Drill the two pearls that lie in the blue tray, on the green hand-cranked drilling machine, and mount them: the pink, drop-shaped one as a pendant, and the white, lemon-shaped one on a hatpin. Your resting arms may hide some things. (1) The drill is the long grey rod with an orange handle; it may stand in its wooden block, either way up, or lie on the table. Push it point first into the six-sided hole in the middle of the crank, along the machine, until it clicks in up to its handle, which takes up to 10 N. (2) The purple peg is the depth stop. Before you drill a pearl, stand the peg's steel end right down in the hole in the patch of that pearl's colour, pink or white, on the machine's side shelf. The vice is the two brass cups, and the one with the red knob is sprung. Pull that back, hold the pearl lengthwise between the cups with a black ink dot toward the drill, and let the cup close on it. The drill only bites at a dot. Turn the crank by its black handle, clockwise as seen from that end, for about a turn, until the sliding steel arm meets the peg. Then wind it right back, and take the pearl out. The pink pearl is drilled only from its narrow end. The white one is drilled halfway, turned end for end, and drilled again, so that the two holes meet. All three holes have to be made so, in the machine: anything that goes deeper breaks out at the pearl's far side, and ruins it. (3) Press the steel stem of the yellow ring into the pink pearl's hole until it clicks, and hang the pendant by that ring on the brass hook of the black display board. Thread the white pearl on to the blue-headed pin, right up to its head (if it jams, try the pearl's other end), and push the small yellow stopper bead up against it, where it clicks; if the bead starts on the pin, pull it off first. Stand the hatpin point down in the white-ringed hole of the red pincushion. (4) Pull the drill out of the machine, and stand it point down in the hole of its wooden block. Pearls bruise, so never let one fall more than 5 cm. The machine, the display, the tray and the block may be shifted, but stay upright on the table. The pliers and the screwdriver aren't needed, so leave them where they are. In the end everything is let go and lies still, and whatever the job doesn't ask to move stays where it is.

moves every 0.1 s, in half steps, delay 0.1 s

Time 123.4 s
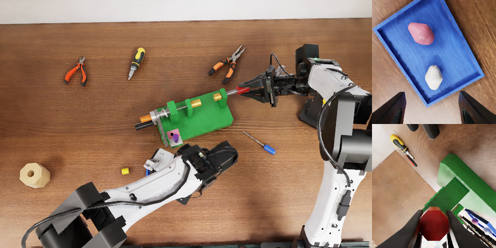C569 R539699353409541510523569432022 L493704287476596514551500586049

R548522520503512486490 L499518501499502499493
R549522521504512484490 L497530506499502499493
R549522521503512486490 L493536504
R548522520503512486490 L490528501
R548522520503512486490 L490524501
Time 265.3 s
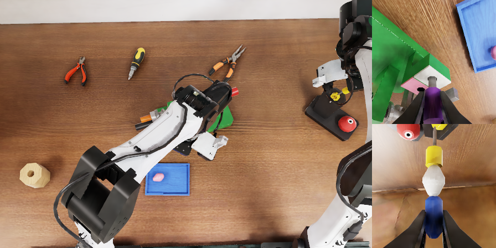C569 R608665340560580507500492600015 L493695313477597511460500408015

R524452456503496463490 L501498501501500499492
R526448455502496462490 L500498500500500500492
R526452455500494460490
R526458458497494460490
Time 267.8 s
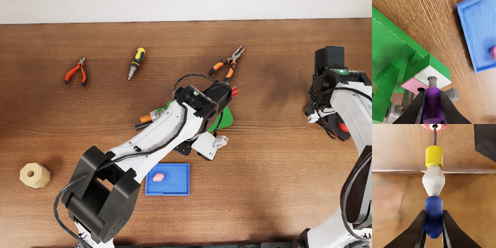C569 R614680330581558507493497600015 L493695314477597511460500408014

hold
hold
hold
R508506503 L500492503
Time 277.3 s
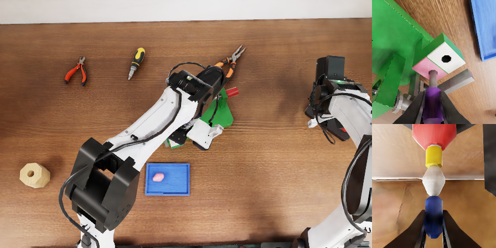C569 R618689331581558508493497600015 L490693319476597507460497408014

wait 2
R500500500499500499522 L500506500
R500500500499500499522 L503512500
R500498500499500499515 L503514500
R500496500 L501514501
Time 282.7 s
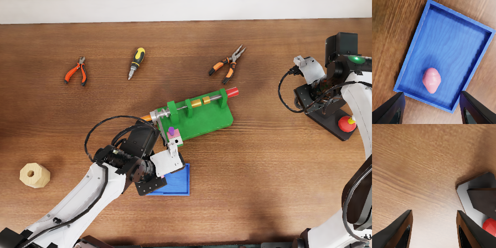C569 R578687339494597522593497537043 L480704291525596511541500409051

R450498518497536554500
R449498520497536554500
R450498521494534554500
R450496521494534554500
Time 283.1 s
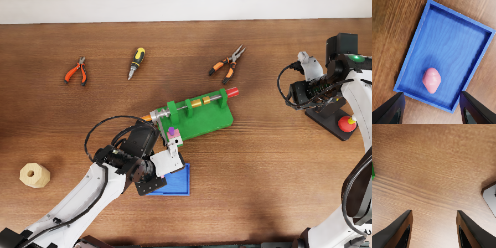C569 R572688340478595521596518520043 L480704291525596511541500409051

R450494521493534552500
R452492522491534554500
R452492520488532554500
R453492521488532554500
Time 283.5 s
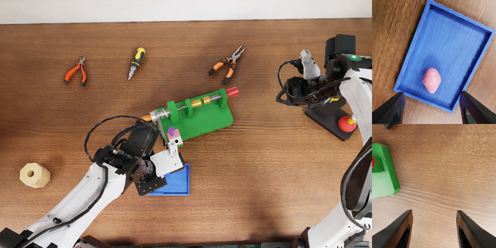C569 R566690341463591520593538502043 L480704291525596511541500409051

R452488522487532552500
R453486521484530552500
R453490518481530552500
R455488520481528552500
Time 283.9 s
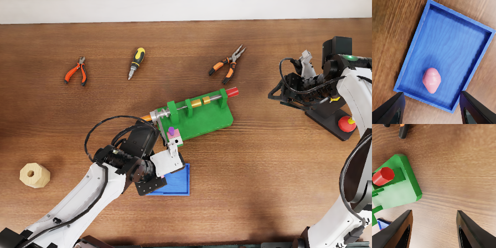C569 R560691343448584519582554484043 L480704291525596511541500409051

R455486520480528554500
R455486520480526554500
R455486520477526554500
R455484517476524552500
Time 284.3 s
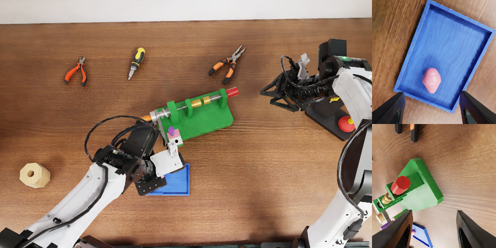C569 R555693344435574518567566466043 L480704291525596511541500409051

R455484514473522552500
R456484515473522552500
R456484515470520552500
R455484511470518552500
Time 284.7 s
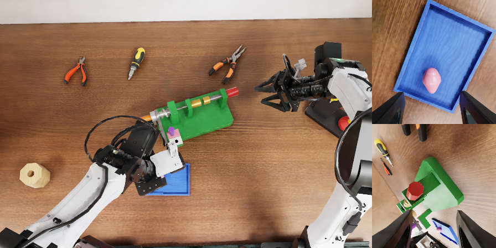C569 R550694346424563517548571448043 L480704291525596511541500409051

R463482508479512541500
R465482507486508534500
R467484504490504527500
R467492501489502525500
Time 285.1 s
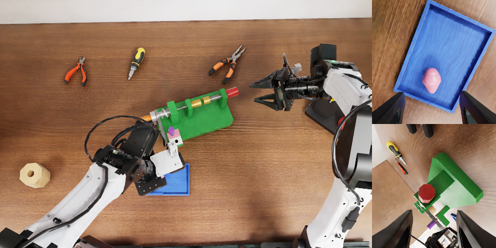C569 R546694348418554517533571438043 L480704291525596511541500409051

R470496498489502525500
R472498500490502524500
R472496497491502523500
R475498494491500520500
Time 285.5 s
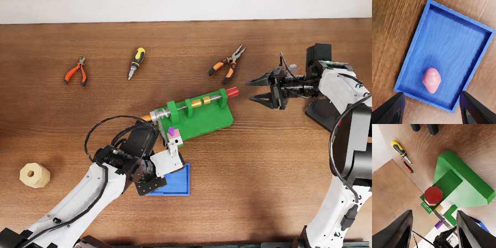C569 R543694350415550517528570435043 L480704291525596511541500409051

R480500489490500518500
R486500489493498516500
R489500489496498516500
R489500489497498514500
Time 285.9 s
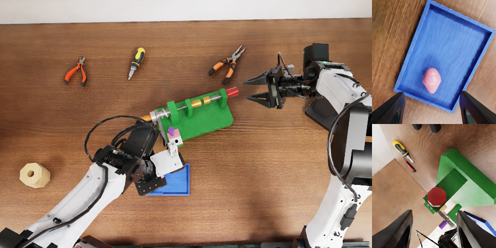C569 R542694350414548517526569433043 L480704291525596511541500409051

R489498489497498514500
R490498490497498511500
R494498494499498507500
R497498497
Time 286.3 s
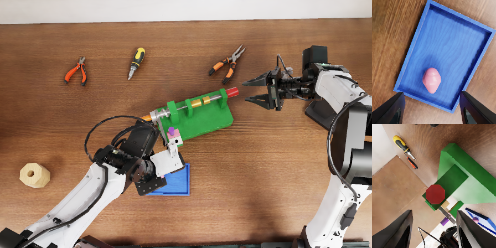C569 R541694349412544516523569432043 L480704291525596511541500409051

hold
hold
hold
hold
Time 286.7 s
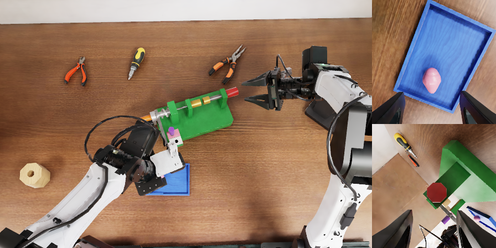C569 R540693349411543515522570432043 L480704291525596511541500409051

R484510501 L500518503
R473514504 L501532504500498500500
R465516504 L500542500
R476512501494504500500 L497538494493498504500
R483514503493506499500 L499532493493498504500
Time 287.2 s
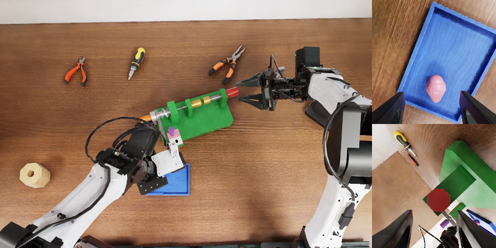C569 R536695349411542515523572435043 L480708293526596513541502409051

R489512503492506497500 L501528496
R486508506494504497500 L500530494
R489508506496504496500 L500526492494498503500
R491510506496504496500 L500524492494498503500
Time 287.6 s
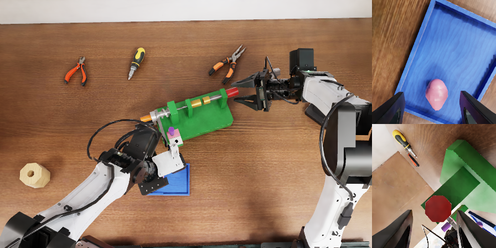C569 R533696349410541515522572434043 L480711293526596513541502409051

R491512506496504496500 L503524494
R494512506496504496500 L501524493494498503500
R494514506494504494500 L500522492494498503500
R496514504496504496500 L500520494496496501500
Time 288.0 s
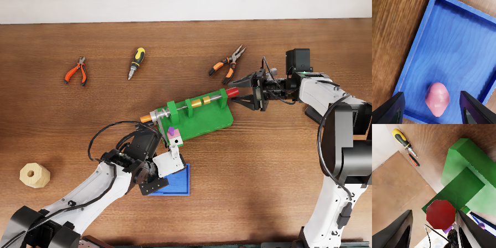C569 R531697350410541515521572434043 L480713293525596513541502409051

R500512506497504494500 L500516494496496501500
R501510504497504494500 L500514492493498501500
R503508506497504494500 L500512492493498501500
R504508504497504494500 L501512493494498503500
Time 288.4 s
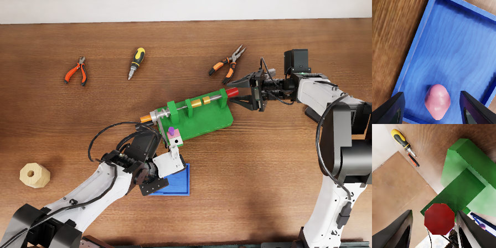C569 R530697350410541515521571433043 L480714293526596514541502409051

R504508504497504494500 L503510492
R504508504 L501510493
R501504504 L501506496
L503504497
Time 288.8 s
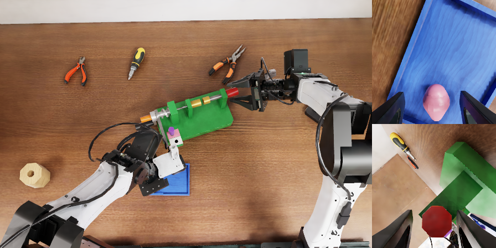C569 R530698350411543516521570432043 L480715293525596512542501409051

hold
hold
hold
hold
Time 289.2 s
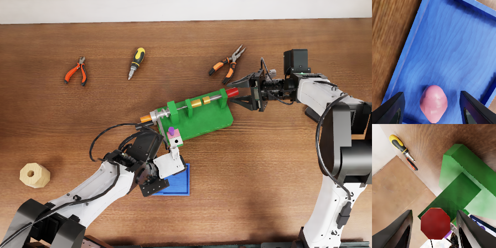C569 R531699350411544516522569431043 L480715292524596512542500409051

hold
R500498500501500501465 L501498501500500500460
R500498500501500501465 L501498501501500499460
R499500499500500500484 L501498501501500499480
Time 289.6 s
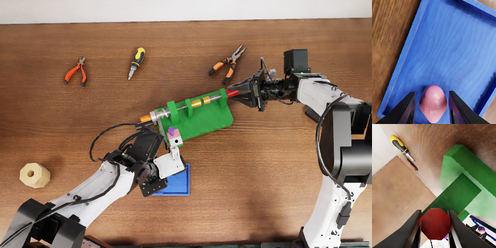C569 R531699350412544516522570432024 L480716292524596511542500409027

R500496500501498501488 L500498503501500499489
R500496500501498501488 L501498501500500500489
R499496501501498501488 L501498501500500500489
R499496501
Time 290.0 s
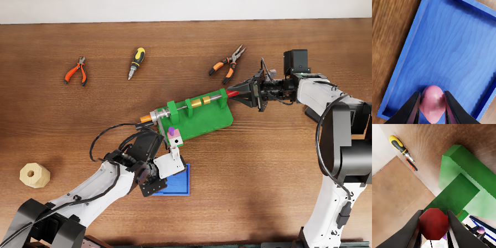C569 R531699350412544516522570431022 L480716292524596511542500409022

R499496501
R499496501
R499496501
R499496501
R499496501
R499496501
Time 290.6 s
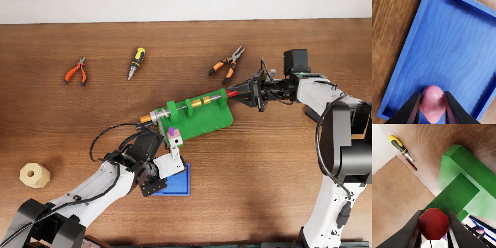C569 R531699350412544516522570432022 L480716292524596511542500409022

R499496501
R499496501
R499496501
R499496501
R499496501
hold
R499496501
hold
R506498503 L501472504503502500490
R514498506 L504442507507502501490
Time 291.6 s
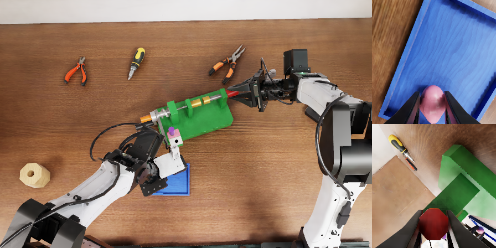C569 R531699350411544516522570432022 L480715292524597511542500409022

R520500509501502499490 L511420517514502500490
R524502510 L518408533523502500490
R528502511 L520410537523502503490
R532504513 L518416535521502504490
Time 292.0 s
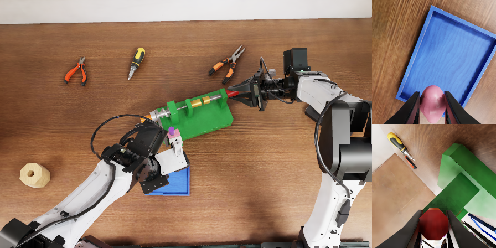C569 R531699350411543514523570432022 L482704293522597514540504408023

R538506516503504494490 L522418540521500504490
R547506519503506492490 L524418544521500504490
R551508520504508490490 L525422545521500504490
R555510521504510490490 L531440554523500506490
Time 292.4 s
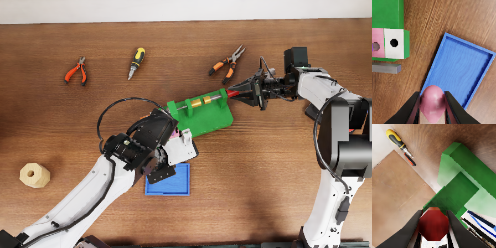C569 R531699350410542511523569432022 L487690299521595522538513408023

R556512523504510490490 L538460561520500509490
R559512523506510489490 L537474562516500510490
R561514524504510487490 L539484568517500509490
R562514526504510487490 L542490571518500507490
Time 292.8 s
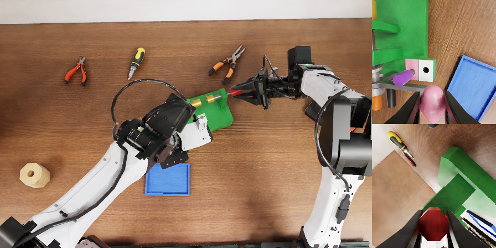C569 R534699351410541511523569432022 L494683308518593530535522409023

R562516526506510486490 L545496571518500507490
R562516526506510486490 L546498572520500509490
R565518526504510484490 L548496577520500509490
R566520527504512484490 L546496575520500509490
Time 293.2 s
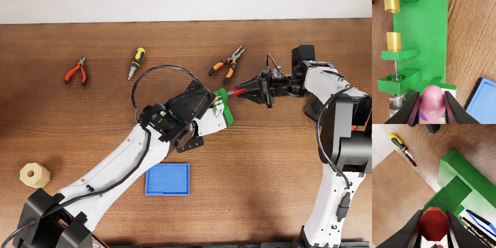C569 R536699352409541510523569432022 L503683319516591537533531411023

R559520526506512483490 L544506575521502507490
R555520524504512484490 L544514572521502507490
R554520523504512484490 L538518564518502510490
R555520524504512484490 L525514545514502509490
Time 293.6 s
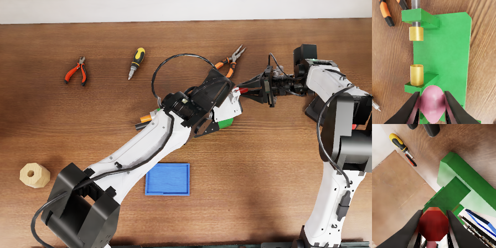C569 R537699352409541510523569432022 L511685331514588546532540414023

R554520523504512484490 L514516540513504507490
R554520523506512483490 L510516538511504506490
R554520523506512483490 L507520535511504506490
R554520523504512484490 L504520530508502506490
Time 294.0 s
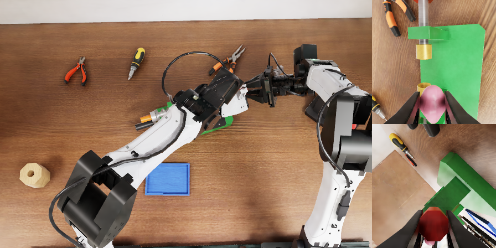C569 R538699352409541510523569432022 L515689336512586550530544416023

R554520523504512484490 L500516525508502506490
R554520523506512483490 L500516523507502504490
R554520523506512483490 L500512523507502504490
R554520523506512483490 L499514521506502506490
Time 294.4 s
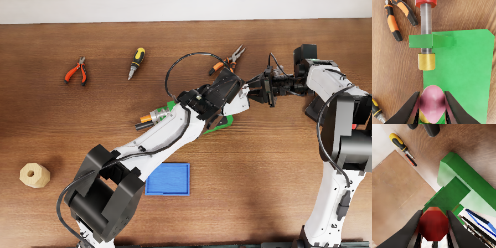C569 R538699352409541510523569432022 L516691339512585552529547417023

R554520523506512483490 L499514521506500506490
R554520523506512483490 L499510521507500504490
R554520523504512484490 L499504518506500503490
R554520523504512484490 L497500514
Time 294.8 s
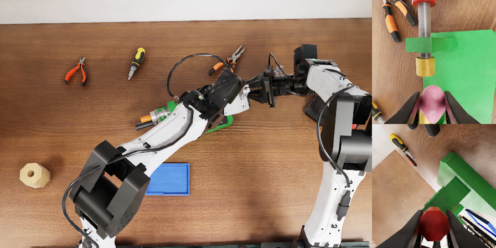C569 R538699352409541510523569432022 L517694340511584553529548417022

R554520523506512483490 L497500514
R554520523506512483490 L496500513
R554520523506512483490 L496500513
R554520523506512483490 L494500511
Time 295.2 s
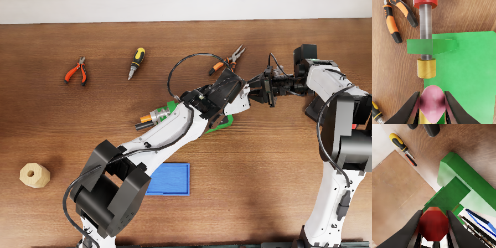C569 R538699352409541510523569432022 L517694341511584553529548417022

R554520523506512483490 L496500510
R554520523506512483490 L499498507
R554520523506512483490 L499498504
R554520523506512483490
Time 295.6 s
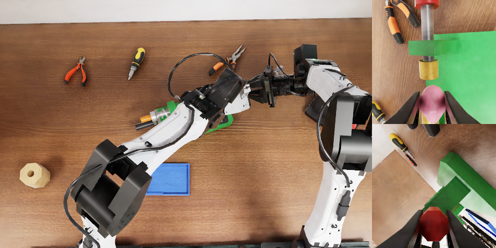C569 R538699352409541510523569432022 L517694342510584554527550418022

R554520523506512483490
R554520523506512483490
R559526520501512482490 L491506506
R562532517500514480490 L484512510
R562532517500514480490 L483514508
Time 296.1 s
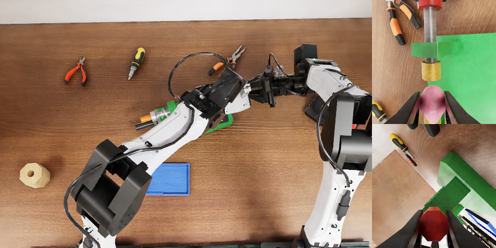C569 R538699353409541510523569432022 L517693343511583555528551418022

R561532516499514482490 L483518500
R559532517499514482490 L489520491
R559532517499514482490 L492520491
R559532517499514482490 L492520491
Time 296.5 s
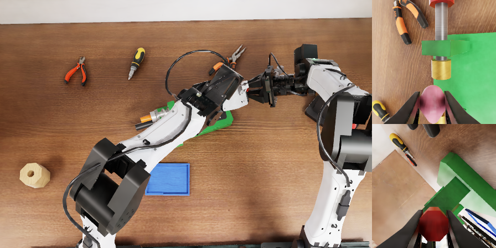C569 R538699353409541510523569432022 L516693344511582556528552419022

R559530517499514482490 L490524493
R559532517499514482490 L492526497
R559530517499514482490 L494524503
R559532517499514482490 L496520504
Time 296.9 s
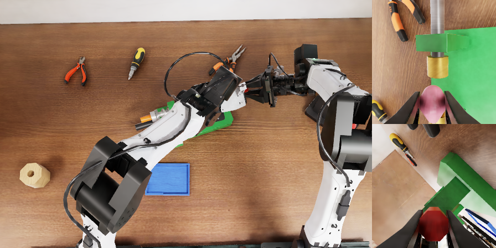C569 R538699353409541510523569432022 L515695344510583555528551419022

R559530517499514482490 L497518503
R559530517499514482490 L497518503
R559532517499514482490 L497516500
R559530517499514482490 L497516500
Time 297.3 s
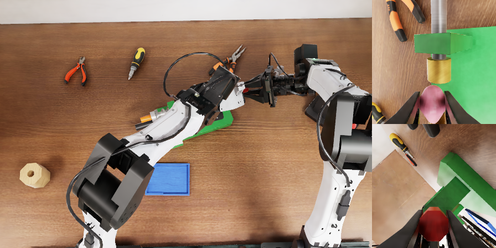C569 R538699353409541510523569432022 L514698346510583555528551419022

R559532517499514482490 L497512497
R559532517499514482490 L500508497
R559532517499514482490 L499506496
R559530517499514482490 L500504497
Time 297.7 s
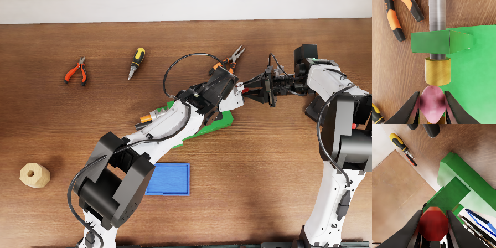C569 R538699353409541510523569432022 L514699346510583555528551418022

R559532517499514482490 L500504497
R559532517499514482490 L500504497
R559530517499514482490 L500504497
R559532517499514482490 L500504497
R559532517499514482490 L500504497
R559530517499514482490
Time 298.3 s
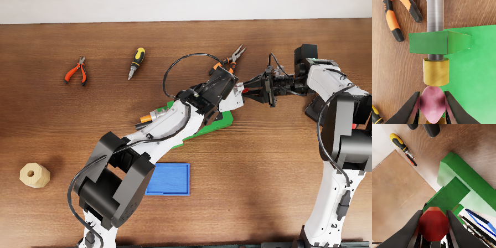C569 R538699353409541510523569432022 L514699346510583554528550418022

R561532516499514482490
R559532517499514482490
R559532517499514482490
R549528513499512482490
R540524511500512483490
R531522509500512483490
R521520504500512486490
R514516503500512486490
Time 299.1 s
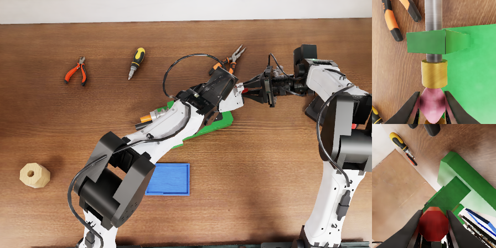C569 R537699352409540510523569432022 L514699346510583554527550418022

R514514503501514484490
R510512501501512484490
R501508499500512486490
R496506499500510486490 L504498501
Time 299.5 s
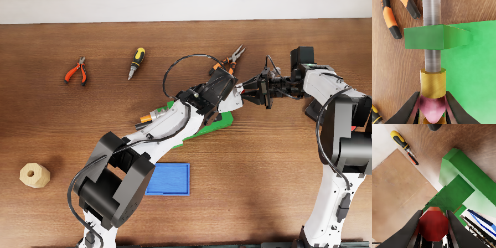C569 R535699352409539512521570432022 L513700345509584554527550418022

R494502497500510486490 L506498503
R496504499500508486490 L510498504
R496502499500508486490 L510500504501504493490
R492500497501508487490 L510500504501504493490
